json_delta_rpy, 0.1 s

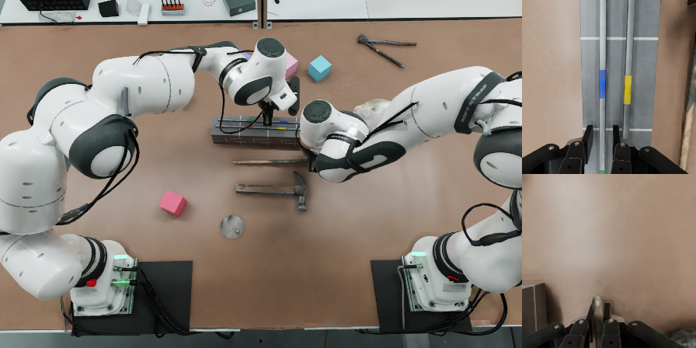R 334 -162 19, 2 -12 -99, -100 8 -3, 12. L 467 -3 87, 0 1 -100, -100 7 0, 25. Camera -87 20 1037, 35 0 -94, -1 -100 -1

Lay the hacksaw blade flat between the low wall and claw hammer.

{"right": {"position": {"x": 0.2, "y": 0.2, "z": 0.5}, "grip": 0.00}, "left": {"grip": 0.27}}
